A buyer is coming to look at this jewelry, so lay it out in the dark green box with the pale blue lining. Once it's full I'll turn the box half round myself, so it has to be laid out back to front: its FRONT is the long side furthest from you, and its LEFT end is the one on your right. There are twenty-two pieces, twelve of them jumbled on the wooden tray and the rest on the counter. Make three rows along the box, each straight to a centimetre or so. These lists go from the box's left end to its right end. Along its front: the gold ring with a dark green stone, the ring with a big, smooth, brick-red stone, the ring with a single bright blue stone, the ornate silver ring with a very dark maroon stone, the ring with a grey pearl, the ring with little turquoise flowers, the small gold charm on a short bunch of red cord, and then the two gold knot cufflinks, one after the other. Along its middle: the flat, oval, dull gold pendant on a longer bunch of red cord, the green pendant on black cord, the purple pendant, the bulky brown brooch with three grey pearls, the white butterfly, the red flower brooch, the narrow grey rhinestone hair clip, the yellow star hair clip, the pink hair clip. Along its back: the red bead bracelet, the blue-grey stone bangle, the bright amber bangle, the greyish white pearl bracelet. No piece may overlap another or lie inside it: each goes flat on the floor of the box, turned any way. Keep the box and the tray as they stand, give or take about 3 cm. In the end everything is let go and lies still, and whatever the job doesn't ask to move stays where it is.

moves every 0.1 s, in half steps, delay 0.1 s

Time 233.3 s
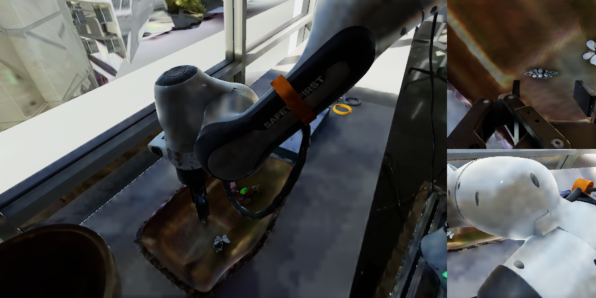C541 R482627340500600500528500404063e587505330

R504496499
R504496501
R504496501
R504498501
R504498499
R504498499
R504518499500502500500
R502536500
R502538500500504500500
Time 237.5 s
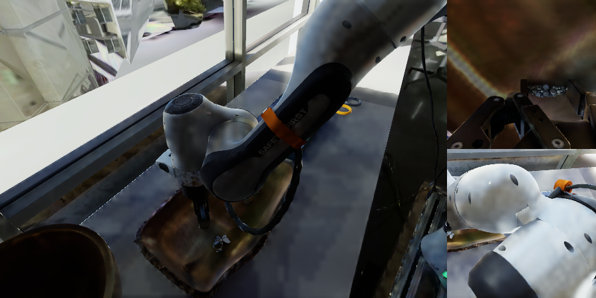C541 R482640340499600500523500403048e582509331

R504500499500500498460
R504500499500500498460
hold
hold
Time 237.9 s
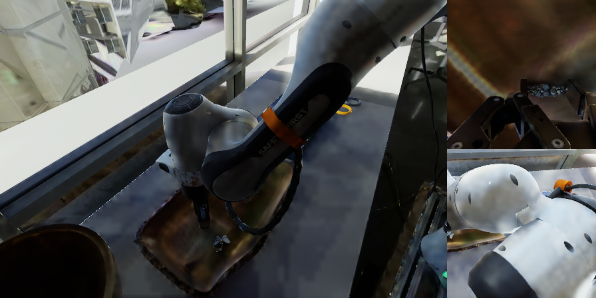C541 R482640340500600500523500403048e582509331

hold
hold
hold
hold
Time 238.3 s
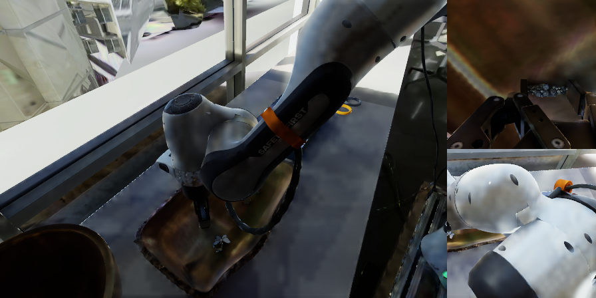C541 R483640340500600500523499403048e582509331

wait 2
R500476500
R500452500
R508436508
R516430517
R530444534500494500490
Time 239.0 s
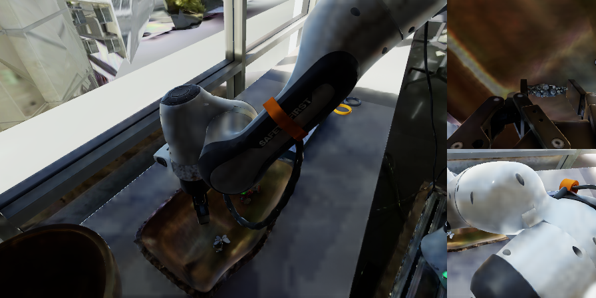C541 R482634341500600500523500403048e584507331

R542460548498490500490
R553478560498486500490
R560488564496484501490
R561492562496482501490
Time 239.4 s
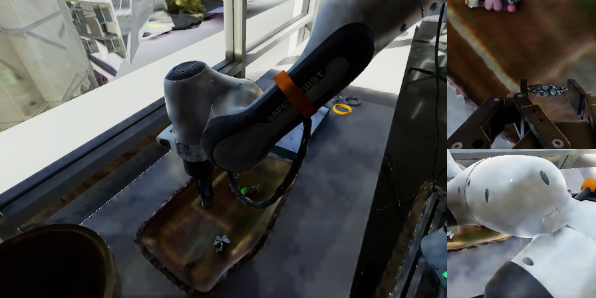C541 R486627348501600501527501404048e589504331

R561494560496482501490
R558494556497482503490
R558494554497482503490
R559494560495482503490
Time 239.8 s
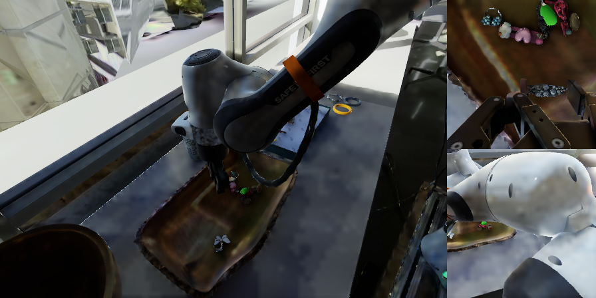C541 R494626358502600502534501406048e593501333

R562494566495480505490
R564496571495480505490
R549498554497484505490
R549498554497484507490
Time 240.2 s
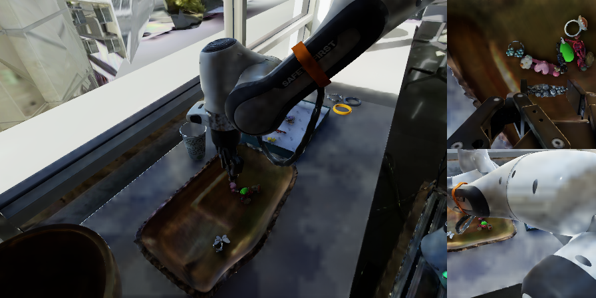C541 R502625369503600501541499409048e598499335

R549500554497482507490
R554500564497480507490
R543502554497484507490
R544502558498482509490
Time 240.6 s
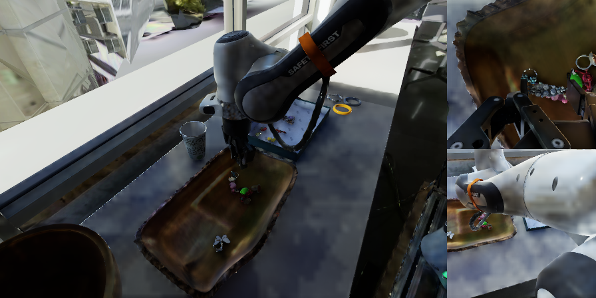C541 R510624380504600500549498413048e601498337

R545504560498482509490
R550504566498480509490
R541504554498484509490
R542504556500484508490
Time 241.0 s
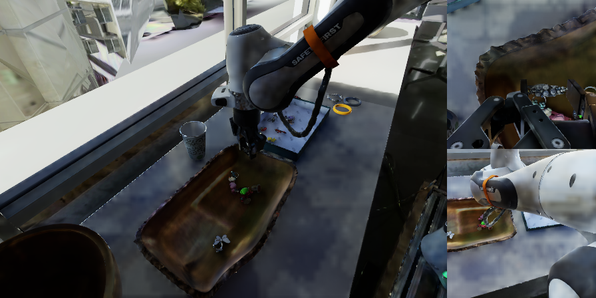C541 R516624388504600500555498416048e603497339

R545506560500482508490
R550506566500480508490
R539506555500484508490
R542506558500484508490
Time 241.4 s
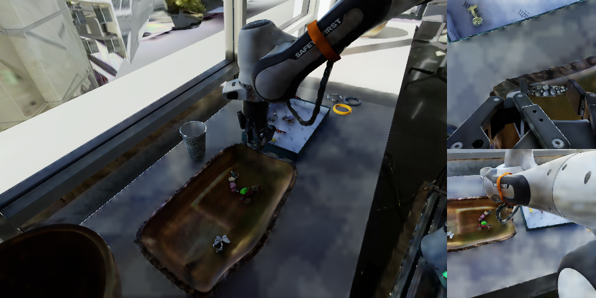C541 R523624397504600500561497421048e605497341

R543508560500482508490
R549510569500480508490
R537510555500484508490
R538512559500482510490
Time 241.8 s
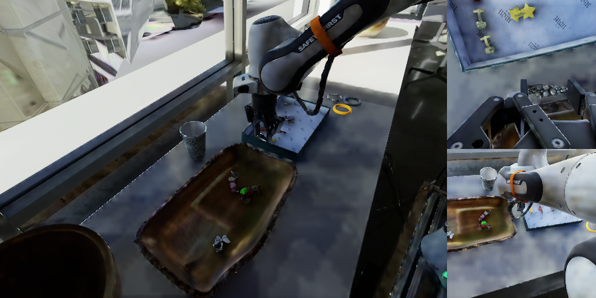C541 R531624408504600500567497426048e607497344

R539516563500482510490
R542518568500480508490
R534520560500484508490
R527522555500486508490
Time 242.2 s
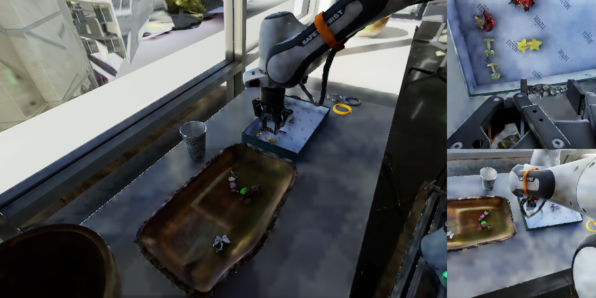C541 R539624417504600499573497432048e609497346

R518524549500486508490
R513524546500488508490
R505520538502490508490
R500522537502492508490
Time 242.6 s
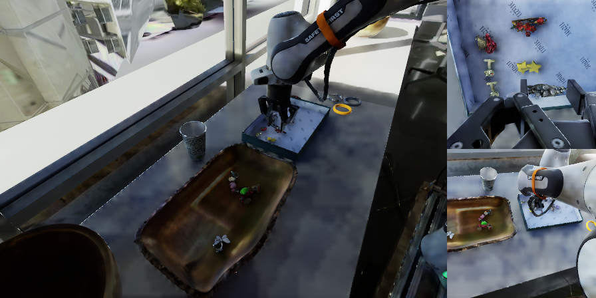C541 R543626421503600499576497435048e610497347

R497522533501492506490
R497522533501492506490
R499522533501492506490
R500522535502494508490
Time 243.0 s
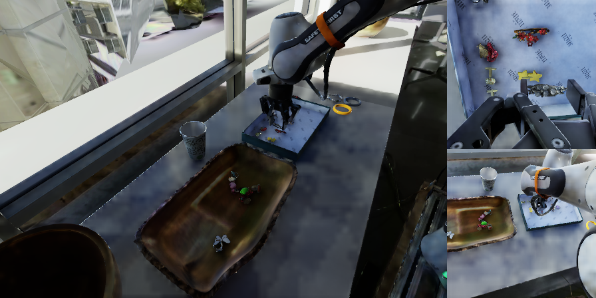C541 R544627424503600499578497437048e609498349

R500522535502494508490
R499522533502494508490
R496520528502494508490
R491516523501496506490
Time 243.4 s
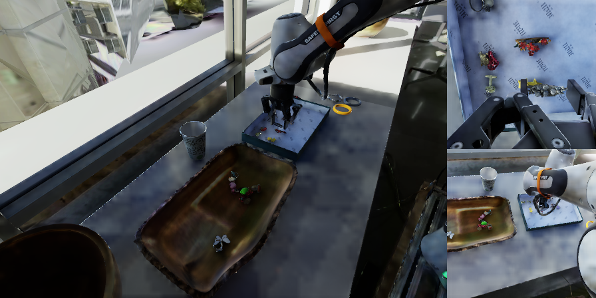C541 R546628426503600499579497439048e609498350

R488514519501498506490
R488514517501498506490
R490514517501498506490
R489514515501498506490
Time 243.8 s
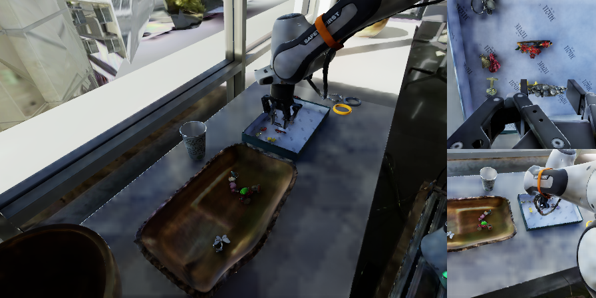C541 R546628427503600499579497439048e609499350

R491514514501498506490
R494510510
R495506505
hold
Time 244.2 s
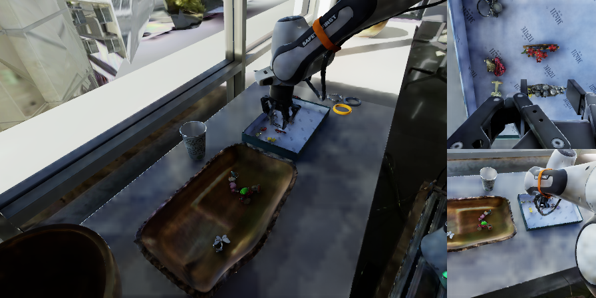C541 R546630429501600500580499440048e608500352

R495496497
R497496497
R499496496
R503498497
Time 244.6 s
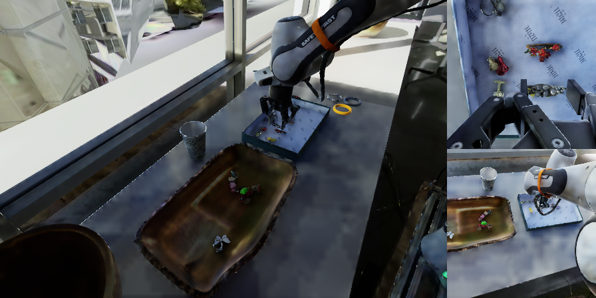C541 R545630429500600500580500440048e608500352

R503498497
R503498497
R503498497
R503498497
R503498497
R501516498
R501532498
R501534498
R500544498
R500544500
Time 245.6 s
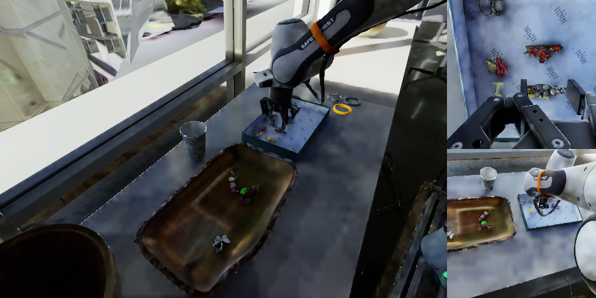C541 R545632429500600500580500440048e607501353

R498544500
R498538500
R498534500
R500530500
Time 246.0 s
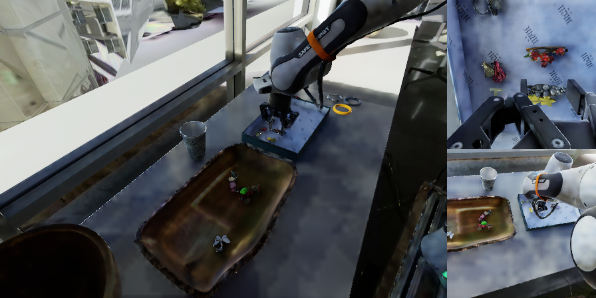C541 R545637429501600500580499440048e606502355

R500526500
R500522500
R500522500
R500520498
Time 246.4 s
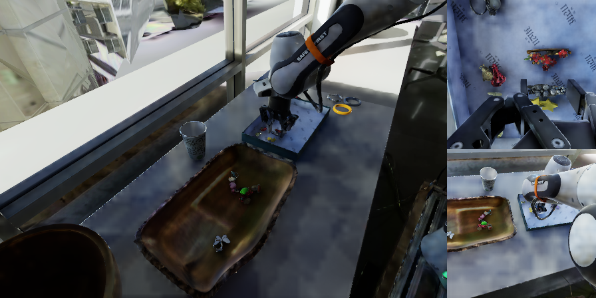C541 R545640429501600500580499440048e605504356

R501518498
R501514498
R501512498
R501510498
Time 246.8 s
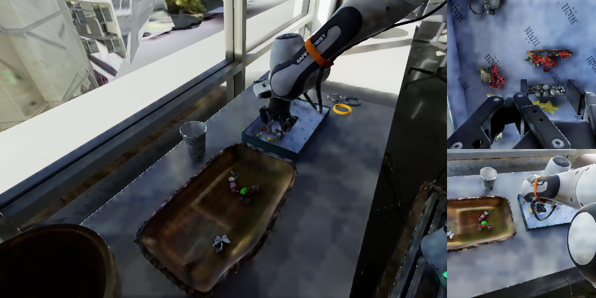C541 R545641429501600500580499440048e604504356

R501510498
R501510498
R500506498
hold
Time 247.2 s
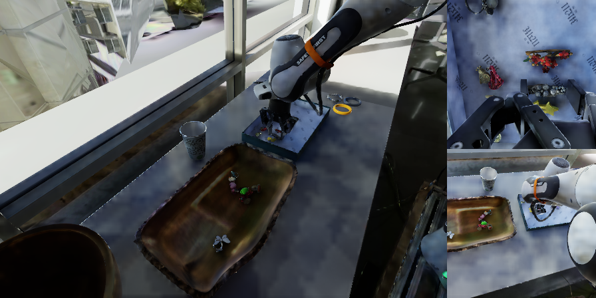C541 R545642428500600500580500440048e604504356

hold
hold
hold
R500498502500500500514
R500498502500500500509
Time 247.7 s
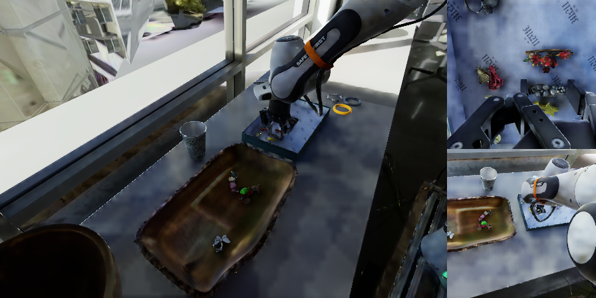C541 R545642428500600500580500440048e604504357

R500498502500500500509
hold
hold
hold
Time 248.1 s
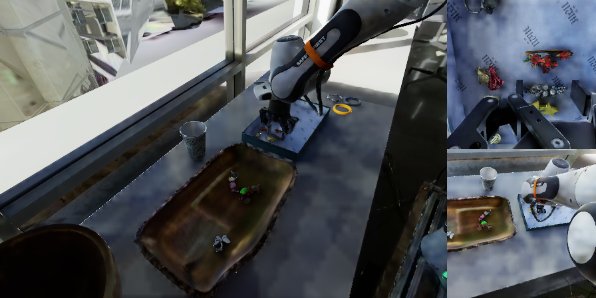C541 R545642428500600500580500440056e604504356

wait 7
R500476500
R501452498
R500432492
R502420481
R499424461495508497500
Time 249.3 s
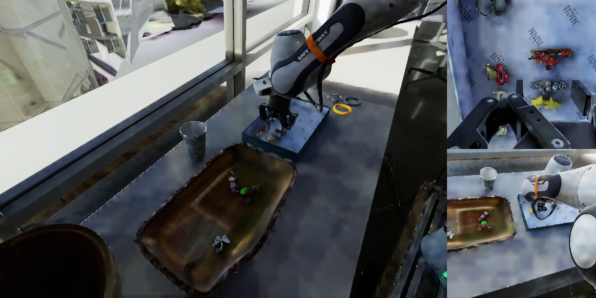C541 R544636430499600501580502440056e606502354

R493432444495516497500
R489448427495522497486
R488460414497526497486
R489472406497528495489
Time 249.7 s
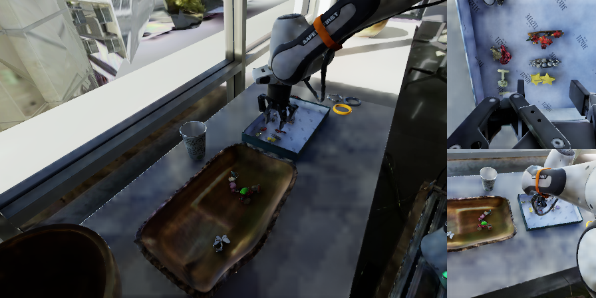C541 R541627425498600501576502435048e609498350

R490476404497530495500
R492480405497530495500
R493482409499530494500
R494484403499532494500
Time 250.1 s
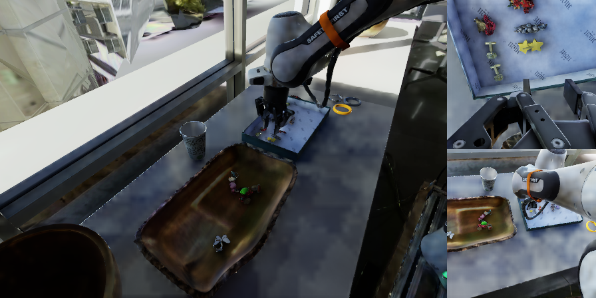C541 R536624414498600500567501426042e611496344

R491486397499534494500
R490486394499536494500
R497488417501528494500
R498492418501528494500
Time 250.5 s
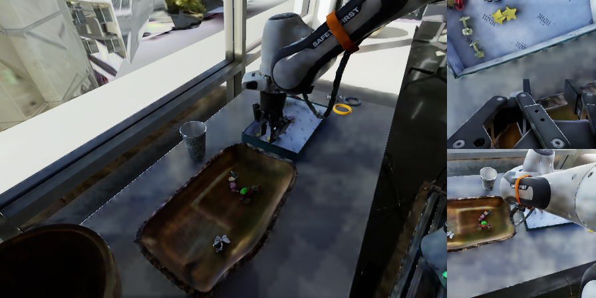C541 R532622401498600499555500417042e612494339

R497494417501530494500
R493496407501534494500
R498498422503526493500
R496500421503528495500
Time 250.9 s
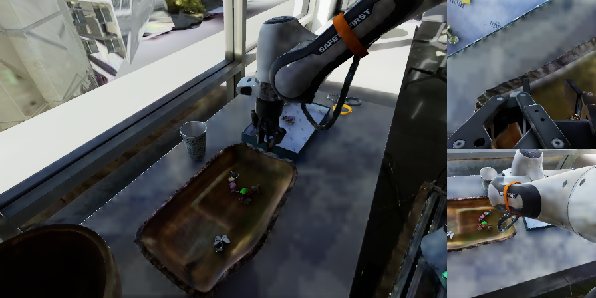C541 R528622389498600498543499410042e613492336

R496502421503530495500
R493504417503532495500
R494504430505526495500
R496506437505524497500
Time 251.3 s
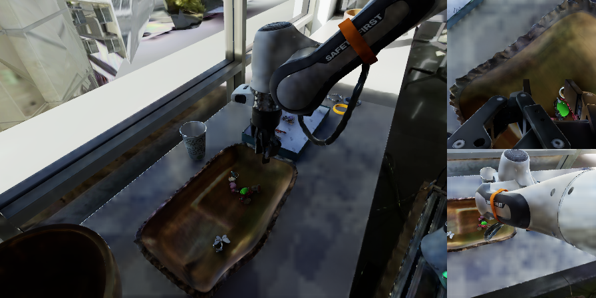C541 R525622378499600497531498405042e613492333

R498508449505522497500
R500510457505520497500
R503508470506514499500
R505510476508512498500
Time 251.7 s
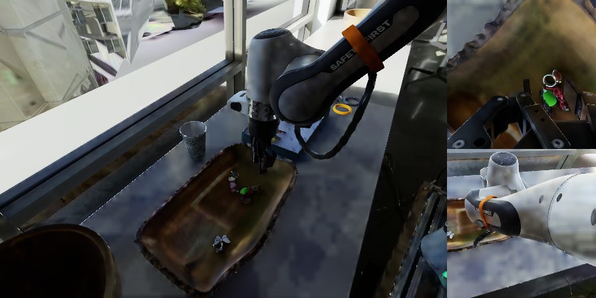C541 R522623369499600497521497402042e613491331

R506510480508510498500
R506512480505510497500
R506512480505510497500
R504514481506510499500
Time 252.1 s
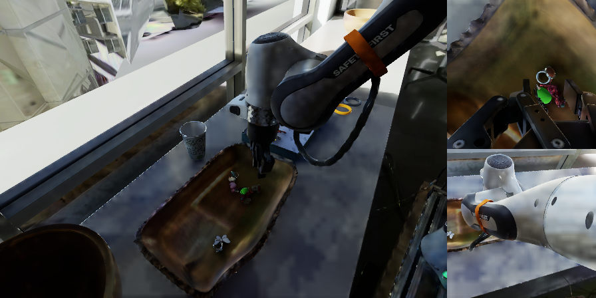C541 R521624367499600497517497402042e613491331

R502516481506508499500
R502516481506508499500
R503514487505506497500
R504514491505504497500
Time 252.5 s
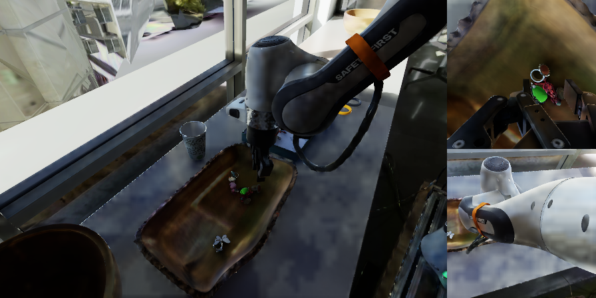C541 R521624364499600497514497401042e613491331

R505512497505504497500
R506512499505504497500
R506512499505502497500
R506512499505502497500
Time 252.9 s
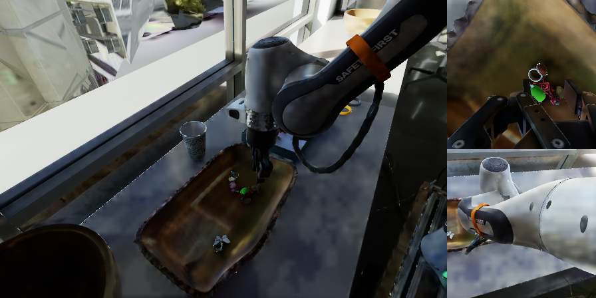C541 R521625364499600497513497401042e612491330

R506510499505502497500
R504508499
R502504501
R501500504
